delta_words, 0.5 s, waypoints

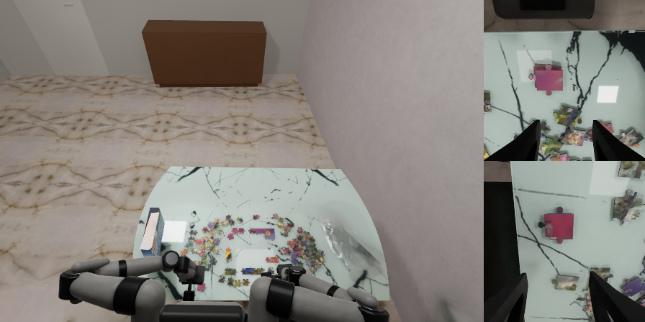R 224 1158 326, 1 100 1, -8 -1 100, 49. L -174 1157 334, 0 100 2, -100 0 1, 41. Camera 1245, 2 74 67, 100 -3 0

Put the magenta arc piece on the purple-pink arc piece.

done
